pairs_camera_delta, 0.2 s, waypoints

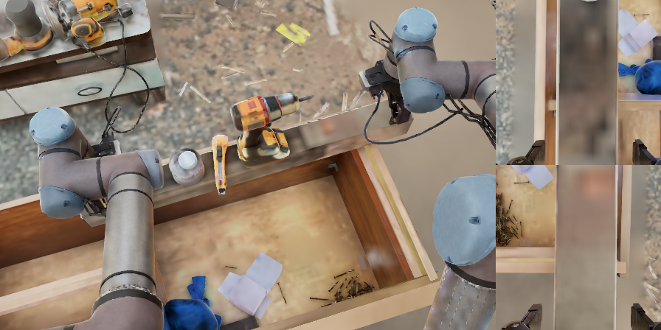R 337 -142 1311, 4 41 91, -30 -86 41, 87. L -342 59 1253, 5 43 90, 29 86 -42, 87. Camera 1641, 0 -42 -91

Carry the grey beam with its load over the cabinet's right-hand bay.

R: position x=-1 y=-6 z=-12 rotation rx=+0.2 ry=+0.0 rz=+0.0 grip=+1 | L: position x=+0 y=-8 z=-14 rotation rx=+0.3 ry=-0.1 rz=+0.0 grip=+1
